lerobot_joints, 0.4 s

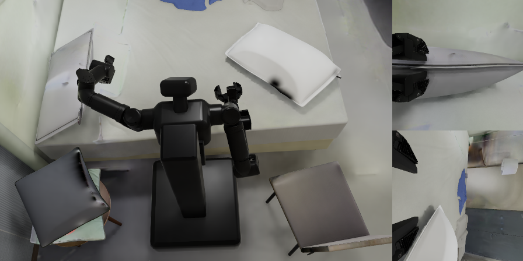R joints 44 -10 -7 -150 -11 24 4, 381 -234 215, 96 13 -24, 14 -99 2, 82. L joints 70 119 45 -85 95 44 55, 526 628 198, 44 76 -48, 1 -54 -84, 22. Camera -817 -131 1953, 46 4 -89, -3 -100 -6
{"right_j1.pos": 43.9, "right_j2.pos": -9.9, "right_j3.pos": -7.5, "right_j4.pos": -149.6, "right_j5.pos": -10.7, "right_j6.pos": 24.1, "right_j7.pos": 3.6, "right_grip.pos": 100, "left_j1.pos": 69.5, "left_j2.pos": 118.8, "left_j3.pos": 45.1, "left_j4.pos": -85.4, "left_j5.pos": 95.5, "left_j6.pos": 44.2, "left_j7.pos": 54.8, "left_grip.pos": 26}

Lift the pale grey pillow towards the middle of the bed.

{"right_j1.pos": 43.9, "right_j2.pos": -9.9, "right_j3.pos": -7.5, "right_j4.pos": -149.6, "right_j5.pos": -10.7, "right_j6.pos": 24.1, "right_j7.pos": 3.6, "right_grip.pos": 100, "left_j1.pos": 69.6, "left_j2.pos": 118.6, "left_j3.pos": 45.0, "left_j4.pos": -85.4, "left_j5.pos": 95.5, "left_j6.pos": 44.5, "left_j7.pos": 53.9, "left_grip.pos": 0}
